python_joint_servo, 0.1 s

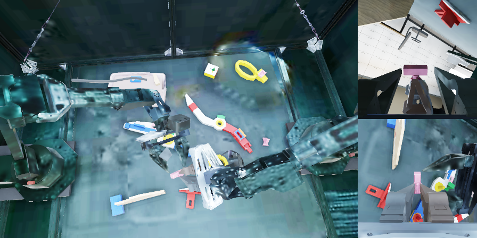R joints 19 8 11 -34 47 -159, -79 11 163, 24 54 -81, 90 18 39, 9. L joints 21 26 15 -76 83 102, -51 32 142, -93 -26 -25, 35 -82 -45, 54. Camera -168 27 795, 37 -3 -93, -9 -100 -1
right.servo_j([0.333, 0.144, 0.193, -0.593, 0.827, -2.783])
right.gripper.move(0.009)
left.servo_j([0.373, 0.449, 0.264, -1.333, 1.457, 1.785])
left.gripper.move(0.054)

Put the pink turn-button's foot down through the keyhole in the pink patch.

right.servo_j([0.326, 0.148, 0.187, -0.594, 0.834, -2.781])
right.gripper.move(0.000)
left.servo_j([0.365, 0.454, 0.256, -1.324, 1.462, 1.785])
